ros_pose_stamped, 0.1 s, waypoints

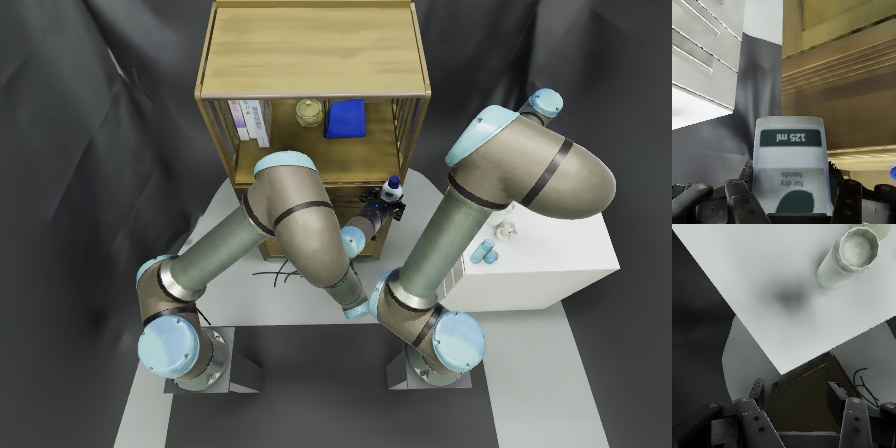R 581 -543 183, 13 10 -99, -83 55 -5, 57. L 487 -232 159, 76 -49 -42, 54 84 0, 62. Camera -138 -41 1168, 46 -1 -89, -2 -100 0
right_pose: {position: {x: 0.5812, y: -0.5430, z: 0.1832}, orientation: {x: -0.472, y: 0.878, z: 0.013, w: 0.082}}
right_gripper: {position: 0.0574}
left_pose: {position: {x: 0.4868, y: -0.2315, z: 0.1590}, orientation: {x: 0.238, y: 0.809, z: -0.152, w: 0.515}}
left_gripper: {position: 0.0615}

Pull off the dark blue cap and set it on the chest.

right_pose: {position: {x: 0.6023, y: -0.5322, z: 0.1799}, orientation: {x: -0.369, y: 0.926, z: 0.025, w: 0.082}}
right_gripper: {position: 0.0585}
left_pose: {position: {x: 0.4774, y: -0.2678, z: 0.1270}, orientation: {x: 0.292, y: 0.792, z: -0.181, w: 0.505}}
left_gripper: {position: 0.0210}
